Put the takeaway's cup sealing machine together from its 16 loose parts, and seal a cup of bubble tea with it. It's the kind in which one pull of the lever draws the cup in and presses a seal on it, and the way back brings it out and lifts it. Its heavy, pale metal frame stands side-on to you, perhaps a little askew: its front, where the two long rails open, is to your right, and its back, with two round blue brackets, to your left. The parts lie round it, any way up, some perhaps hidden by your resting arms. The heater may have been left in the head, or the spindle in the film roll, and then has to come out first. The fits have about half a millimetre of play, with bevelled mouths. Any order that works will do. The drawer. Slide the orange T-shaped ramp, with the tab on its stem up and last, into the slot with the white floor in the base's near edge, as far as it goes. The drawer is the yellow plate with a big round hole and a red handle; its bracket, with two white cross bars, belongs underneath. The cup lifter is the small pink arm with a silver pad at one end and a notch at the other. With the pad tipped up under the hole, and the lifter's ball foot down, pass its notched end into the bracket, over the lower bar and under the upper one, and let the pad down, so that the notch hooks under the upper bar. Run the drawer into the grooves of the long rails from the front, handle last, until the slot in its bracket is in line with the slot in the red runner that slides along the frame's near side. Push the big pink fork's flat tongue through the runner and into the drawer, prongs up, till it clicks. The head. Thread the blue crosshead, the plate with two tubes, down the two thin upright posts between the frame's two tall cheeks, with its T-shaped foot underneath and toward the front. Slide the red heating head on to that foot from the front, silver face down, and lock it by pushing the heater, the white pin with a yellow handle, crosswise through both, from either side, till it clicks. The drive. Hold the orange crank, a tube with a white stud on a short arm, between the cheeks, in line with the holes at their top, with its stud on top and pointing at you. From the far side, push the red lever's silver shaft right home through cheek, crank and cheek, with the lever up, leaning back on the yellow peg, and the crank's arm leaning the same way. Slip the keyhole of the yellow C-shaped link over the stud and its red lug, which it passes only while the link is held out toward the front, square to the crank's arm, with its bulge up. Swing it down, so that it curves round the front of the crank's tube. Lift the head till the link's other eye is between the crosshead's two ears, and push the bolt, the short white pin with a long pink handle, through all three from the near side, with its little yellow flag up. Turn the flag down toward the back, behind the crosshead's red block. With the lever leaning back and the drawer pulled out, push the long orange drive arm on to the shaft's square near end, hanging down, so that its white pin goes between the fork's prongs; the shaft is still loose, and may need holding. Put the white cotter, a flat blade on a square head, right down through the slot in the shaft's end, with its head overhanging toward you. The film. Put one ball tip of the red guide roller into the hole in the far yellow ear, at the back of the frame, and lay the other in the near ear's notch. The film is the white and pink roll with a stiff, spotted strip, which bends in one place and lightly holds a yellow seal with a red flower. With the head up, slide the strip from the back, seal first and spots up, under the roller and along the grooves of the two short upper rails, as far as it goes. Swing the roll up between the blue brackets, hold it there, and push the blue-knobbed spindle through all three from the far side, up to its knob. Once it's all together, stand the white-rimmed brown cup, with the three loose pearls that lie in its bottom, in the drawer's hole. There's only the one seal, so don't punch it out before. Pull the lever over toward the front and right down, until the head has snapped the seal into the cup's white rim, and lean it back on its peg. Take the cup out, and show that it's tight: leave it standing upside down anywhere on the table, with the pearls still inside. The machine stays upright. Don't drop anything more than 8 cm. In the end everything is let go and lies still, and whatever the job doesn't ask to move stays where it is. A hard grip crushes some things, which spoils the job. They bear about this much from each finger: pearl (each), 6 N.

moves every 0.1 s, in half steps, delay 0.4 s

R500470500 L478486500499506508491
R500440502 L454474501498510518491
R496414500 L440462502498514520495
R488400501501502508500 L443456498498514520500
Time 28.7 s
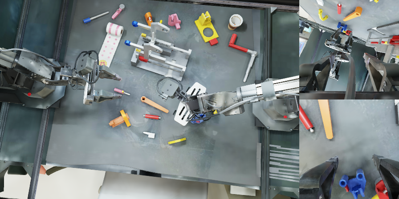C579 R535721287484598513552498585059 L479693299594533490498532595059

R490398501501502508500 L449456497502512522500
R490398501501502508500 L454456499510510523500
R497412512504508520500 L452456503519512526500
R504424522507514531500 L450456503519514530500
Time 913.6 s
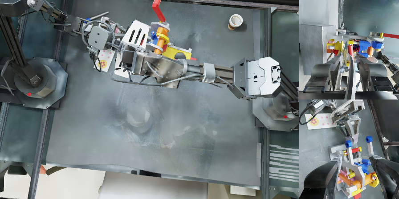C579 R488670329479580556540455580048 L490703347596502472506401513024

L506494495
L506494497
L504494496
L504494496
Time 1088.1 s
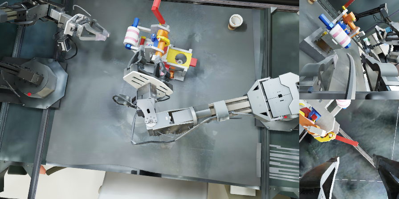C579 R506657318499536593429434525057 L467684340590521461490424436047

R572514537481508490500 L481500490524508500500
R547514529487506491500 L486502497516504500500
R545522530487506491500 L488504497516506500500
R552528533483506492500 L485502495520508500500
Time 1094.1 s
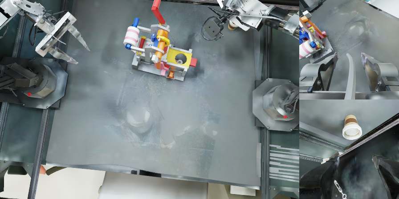C579 R586696370539587532439498579057 L450680322562567461432522430047

R504518498496502496500
R502516500
R502518500
R502518498496500496500
R502516500
R502516500
R509546505 L498498496508508501500
R515574509 L493496493516514500500
R519594512 L493496487520520500500
R517572506494502497500 L495496490514514501500
R510542501496502496500 L493496487516520500500
R508524497 L490494485524528500500
R504520496 L488494481530536499500
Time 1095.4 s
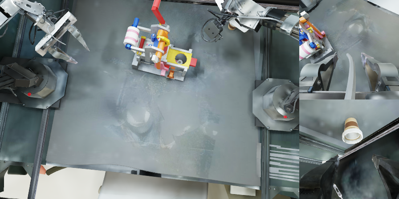C579 R588704371539586532439498579057 L449680321560570461428526436047

R504520496496500496500 L488494479530536499500
R504518496494500497500 L488494479528538499500
R504518496 L490494481528538499500
R506518495 L490492483526538499500
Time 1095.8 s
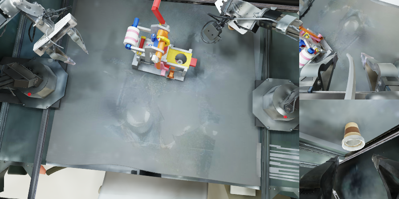C579 R588707372539586532439499579057 L448679319554575462419533452047

R504518498 L490492483528540499500
R504518498 L490492483526540497500
R504518498 L490494483526540497500
R504518498 L490494483526540497500
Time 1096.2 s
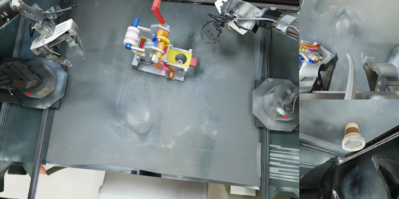C579 R588707372539587531439499579057 L446678316546581464411540477047

R504518498 L492492483526540497500
R504518498 L492492485524540498500
R504516496 L492492485524540498500
R502516498 L495492486524540498500
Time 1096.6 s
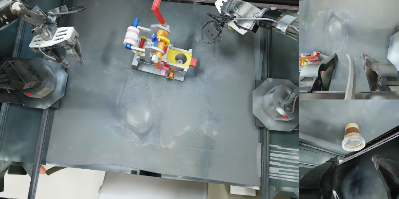C579 R588707372539587531439499579057 L444677313538586466409542506047

R504516498 L494492484524542498500
R504516498 L495494486524542496500
R502516498 L495494486524542496500
R504518496 L495494488522542496500
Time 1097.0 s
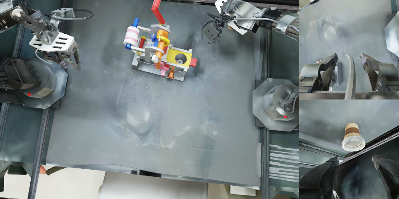C579 R588707372539587531439499579057 L443676310531590470415540534047

R504516496 L497492488522542496500
R506516497 L497494488522542498500
R502516498 L499494486522542498500
R502516498 L499494488522542496500
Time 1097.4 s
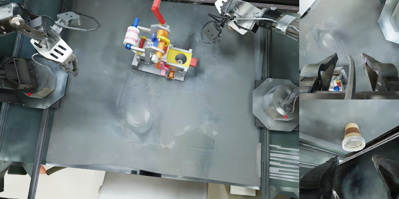C579 R588707372539587531439499579057 L442675307526593475428536560047

R504518496 L499494488521542494500
R504518496 L501492488521542494500
R506516497 L501492488522542496500
R504516496 L501492488522542496500
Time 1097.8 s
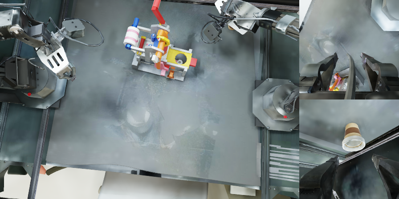C579 R588707372539587531439499579057 L442674305522596481447528580047

R504516498 L501492490521540494500
R504518496 L503494490521540494500
R504516498 L503494490519538494500
R504516498 L503496494516528494500
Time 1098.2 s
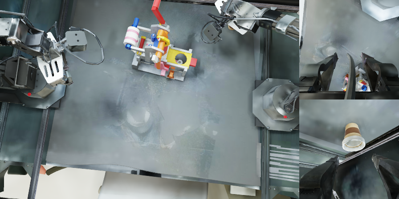C579 R588707372539587531439499579057 L442673302520597487471519594047

R504516496 L503494494516526494500
R504516496 L505492491518532494500
R504518498 L503492494514526495500
R504516498 L502496498508512497500
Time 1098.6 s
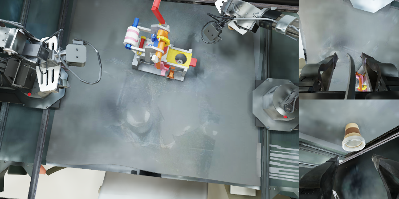C579 R588707372539587531439499579057 L442672300520598493494509599047

R502516498 L502496502
R502516498 L502498504
R504518496
R502516498
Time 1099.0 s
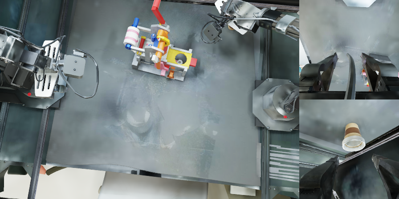C579 R588707372539587531439499579057 L442671299521598497508502600047

R504516498
R504516498
R504516498
R502516498
R504518496
R504516498
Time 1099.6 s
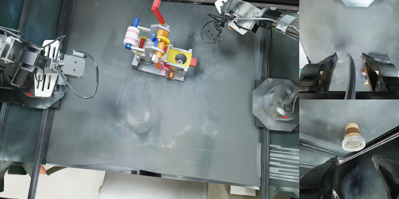C579 R588707372539587531439499579057 L442671299522598498508501600047

R502516498
R502516498
R504516498
R502516498
R502512498
R502512498
R502510498
R502512498
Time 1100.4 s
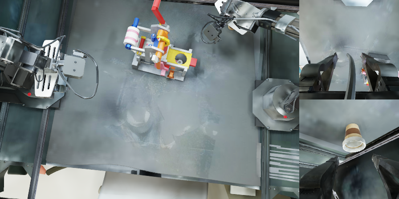C579 R589708372539587531439500579057 L442671299522598498508500600047

R502510500
R502510498
R502510498
R504510498
R502508500
R502510498
R504514502
R506518503
R508520503
R508520503498500496500
R510524501495502494500
R510524501495502494500
R510522503
R511520505
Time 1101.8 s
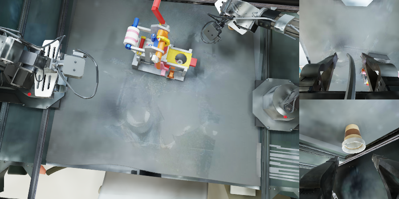C579 R589709373540587530439500579057 L442671299522598498508500600047

R508520503
R506518501
R506516497
R506514497
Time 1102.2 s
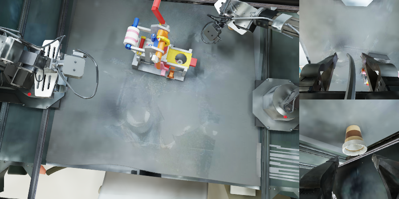C579 R590711373541586530439502580057 L442671299522598498508500600047

R506512497
R506512497
R506512497
R506512495
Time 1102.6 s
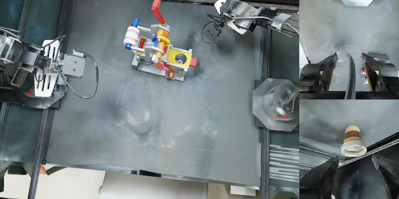C579 R590713374541586529439502580057 L442671299522598498508500600047

R506510497
R504510498
R504510498
R504510498
R504510498
R504510498
R504508498
R504506498
R504506498
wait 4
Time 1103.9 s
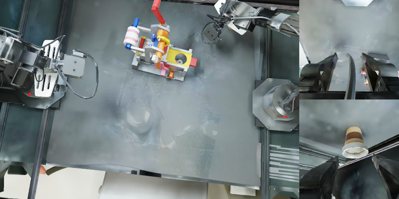C579 R591714374542586529440503580057 L442671299522598498508500600047

R502504502
R504508504
R504508504
R505508506
R507512505
R504510504
R504510504500500498500
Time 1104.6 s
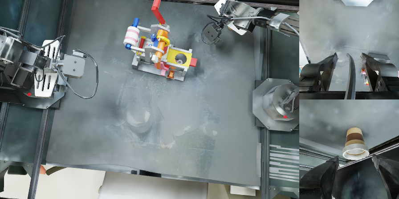C579 R591715374542586528440503580057 L442671299522598498508500600047

R504510504
R504508504
R504510504
R504510504
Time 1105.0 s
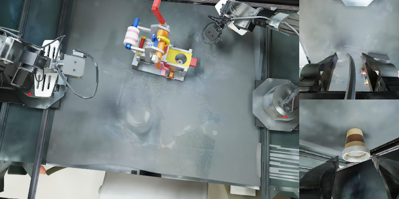C579 R592717375542586528440503580057 L442671299522598498508500600047

R506510503
R504506502
hold
hold
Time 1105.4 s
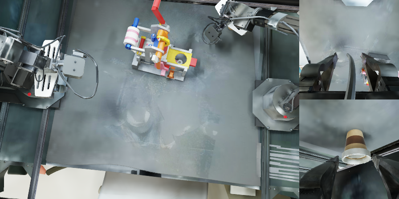C579 R593718375543586528440503580057 L442671299522598498508500600047

hold
hold
hold
R500500500500500500460
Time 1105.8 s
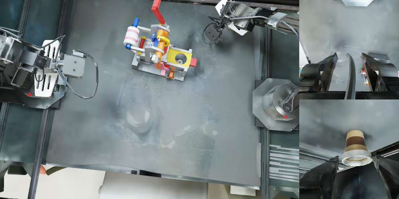C579 R594719376543586528440503580057 L442671299522598498508500600047

R500500500500500500460
R498498500502500500460
R500500500500500500460
R498500500500500500460
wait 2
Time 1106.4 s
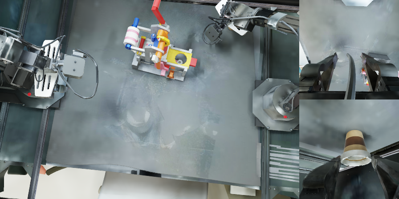C579 R594719376543586528440503580050 L442671299522598498508500600047

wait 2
R498480500
R498460500
R481438492500490502490
R465420487502482504490
R439414472504468504490
R419414458502460504490
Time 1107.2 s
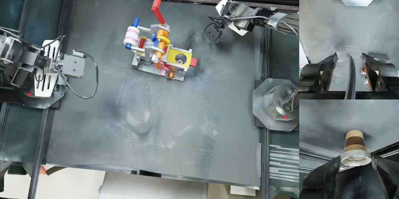C579 R594718375544586527441505580050 L442671299522598498508500600047

R410420449502454504490
R412424449502454504490
R417436450502456504490
R423446453502460504490
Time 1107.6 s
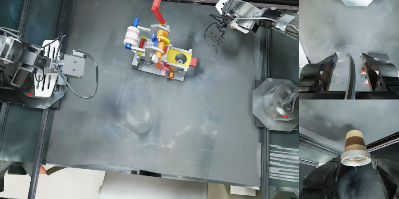C579 R587706371539586533429505570050 L442671299522598498508500600047

R438456464502468504490
R438460464501468506490
R432462463501466506490
R438466466500470504490
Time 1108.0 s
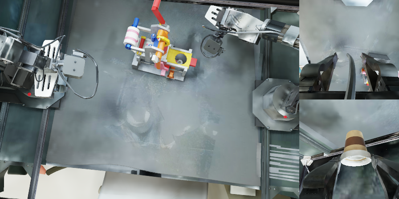C579 R574697361529586542413505549050 L442671299522598498508500600047

R436470462502468504490
R432472459502464504490
R440476464503470506490
R436478462501468506490
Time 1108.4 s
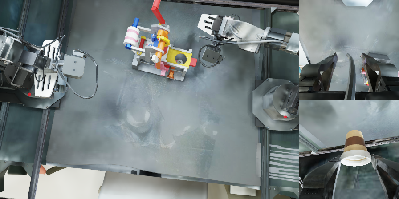C579 R564692355520587546405505532050 L442671299522598498508500600047

R430482459501464506490
R438484464501468506490
R438492462500468504490
R438494462500468504490
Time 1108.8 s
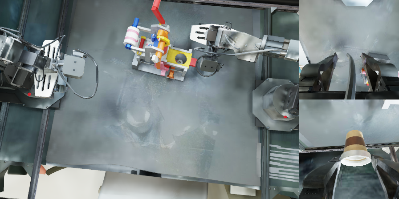C579 R555691349512587548401505515050 L442671299522598498508500600047

R438498462500470504490
R457498474500480502490
R464500480500484502490
R466500481500484502490
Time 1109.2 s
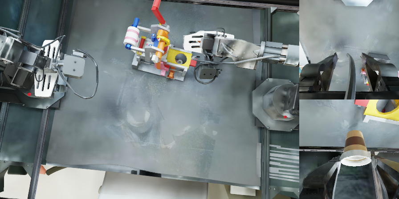C579 R546690342501587549400504496050 L442671299522598498508500600047

R466500479500482502490
R468498479500484502490
R470498483500488504490
R472496485500488504490
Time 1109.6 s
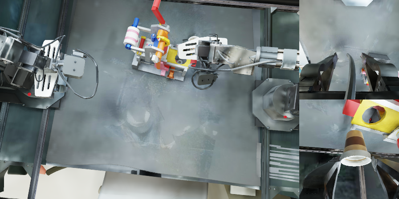C579 R541691339496587549401503486050 L442671299522598498508500600047

R475496486500488502490
R477496486500490502490
R477496486500490502490
R479494488502492502490
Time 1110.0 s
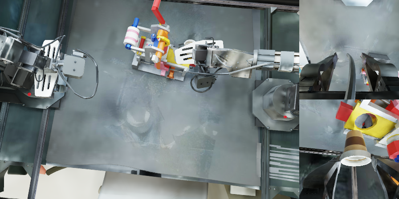C579 R537692336492587548402503480050 L442671299522598498508500600047

R483494490500494502490
R485492493500496504490
R489492495
R489492495
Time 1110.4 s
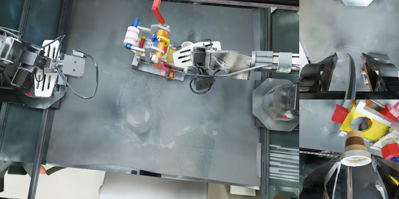C579 R535693335491587548403503476050 L442671299522598498508500600047

R491492495
R491492495
R491492495
R492492497
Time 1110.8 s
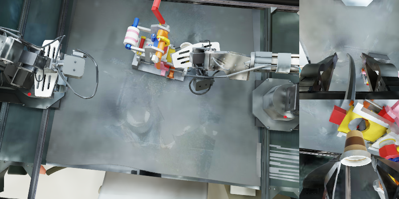C579 R535693334490587548403503475050 L442671299522598498508500600047

R492492497
R492492497
R492492499
R492492497
R492494497
R492492497
R494492497
R492492497
R492492497
R492492499
R492492499
R494492497
R494492497
R496496496
R496496498
R498496500
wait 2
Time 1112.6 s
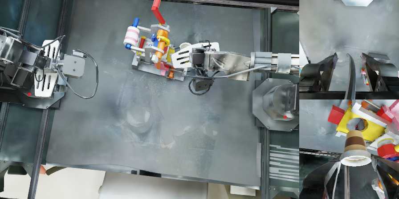C579 R534692334489587548403502474050 L442671299522598498508500600047

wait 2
R498502500
R498508500
R500512500
R502516500
R502522498
R506524499
R504524498
R506524499
R506524499
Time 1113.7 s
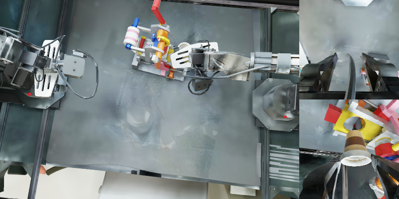C579 R533693334487587548404501473050 L442671299522598498508500600047

R506520499
R506514499
R506512499
R508510499
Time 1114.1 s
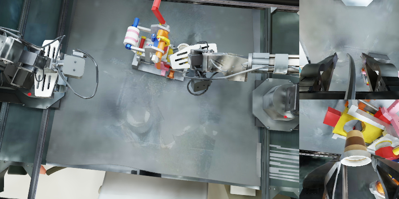C579 R532695334487587548404501473050 L442671299522598498508500600047

R508512499
R508510499
R506510499
R506510499
R504508500
R504508500
R506508499
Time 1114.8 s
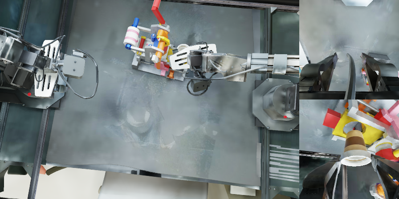C579 R532696334488587548404501473050 L442671299522598498508500600047

R504506500
R504506500
R504506500
R504506500
R502506498
R502506498
R504506500
R504504500
R502506498
R504506500
R504506500
R504506500
R504506500
R502504498
R504510498500500496490
R506514499
R504516500
R506520499
R504520500
R504518500
R504520500
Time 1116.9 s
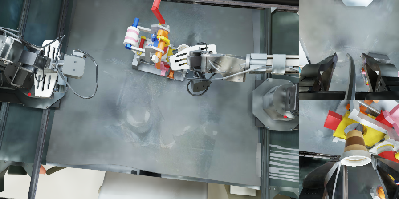C579 R533697334489587548404502473050 L442671299522598498508500600047

R504520500
R504520500
R506520499
R504520500
